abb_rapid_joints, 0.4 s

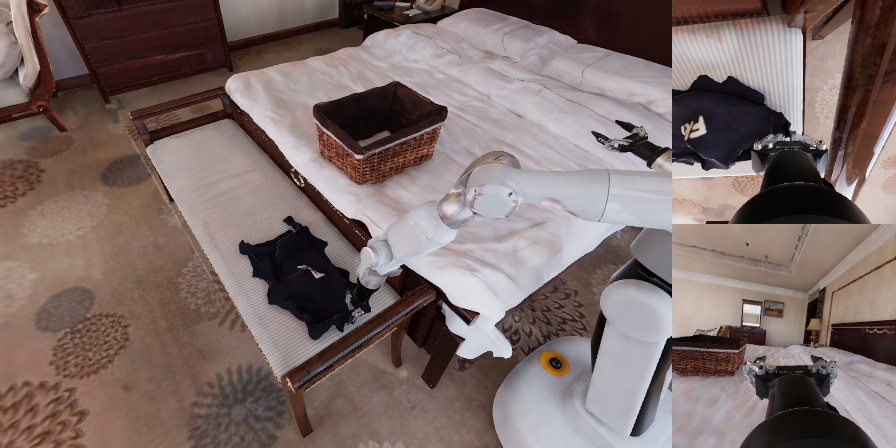R joints -104 79 45 128 11 4 3, 416 -338 277, 99 -11 3, -11 -99 10, 101. L joints 166 55 -43 -46 -46 2 25, 447 602 -124, 1 34 -94, -100 3 -1, 9. Camera 11 915 884, 58 -36 -73, -53 -85 0
T_ROB_R: MoveAbsJ [-104.0,78.9,44.8,128.3,11.2,3.6,3.2], vmax, fine, tool0;
T_ROB_R: g_MoveTo 101.0;
T_ROB_L: MoveAbsJ [166.1,54.9,-43.1,-46.4,-45.6,1.7,25.4], vmax, fine, tool0;
T_ROB_L: g_MoveTo 9.4;

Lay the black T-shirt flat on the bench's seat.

T_ROB_L: MoveAbsJ [166.2,54.9,-43.1,-46.7,-45.6,1.7,25.3], vmax, fine, tool0;
T_ROB_L: g_MoveTo 0.0;
